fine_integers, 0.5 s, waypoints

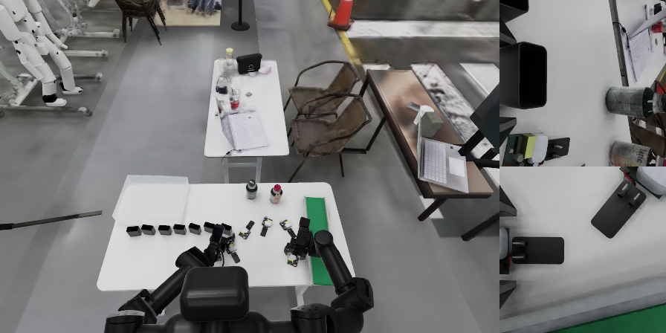R 402 -326 16, 0 1 -100, -37 -93 -1, 63. L 525 8 20, 79 -32 -52, -37 -93 0, 71. Camera -62 -56 1307, 62 -4 -78, -3 -100 3
40201,-32629,1636,-30796,5875,3,6328,52484,824,1958,25426,-4978,14279,7065

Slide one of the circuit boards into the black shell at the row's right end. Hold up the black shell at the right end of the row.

40274,-32738,1619,-30832,6003,-60,2338,52504,701,2148,25367,-5018,14290,3048
